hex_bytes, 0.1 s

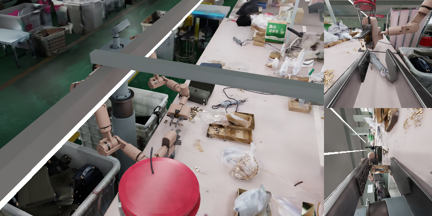R 104 1163 1410, 47 12 88, -8 99 -9, 38. L 77 1163 1507, -31 11 -94, -95 -1 31, 30. Camera 1286, 0 56 83, 100 0 0

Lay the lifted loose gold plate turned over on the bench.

7D77CA81B85F7D98009CA8257E182E7FF84D7FEA01
